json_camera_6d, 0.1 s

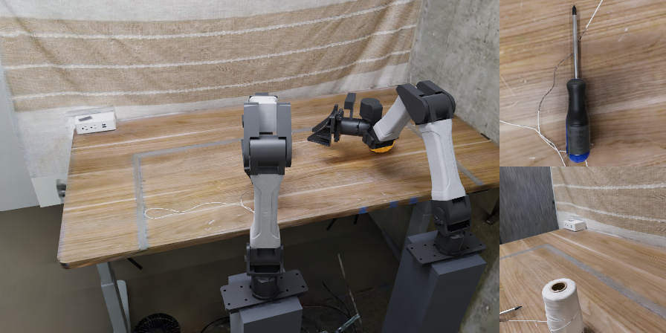R 212 -105 1465, -95 -14 28, 31 -44 84, 74. L 38 38 1238, 1 61 79, 99 -8 6, 55. Camera 832, 0 -82 -57
{"right": {"position": [0.212, -0.105, 1.465], "rotation": [-0.007, -0.886, -0.463, 0.314, -0.441, 0.841], "gripper": 0.074}, "left": {"position": [0.038, 0.038, 1.238], "rotation": [-0.101, -0.790, 0.604, 0.995, -0.084, 0.056], "gripper": 0.055}}

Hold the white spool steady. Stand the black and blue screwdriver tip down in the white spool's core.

{"right": {"position": [0.201, -0.085, 1.467], "rotation": [-0.015, -0.865, -0.502, 0.230, -0.492, 0.840], "gripper": 0.074}, "left": {"position": [0.036, 0.041, 1.231], "rotation": [-0.125, -0.754, 0.644, 0.992, -0.078, 0.101], "gripper": 0.057}}
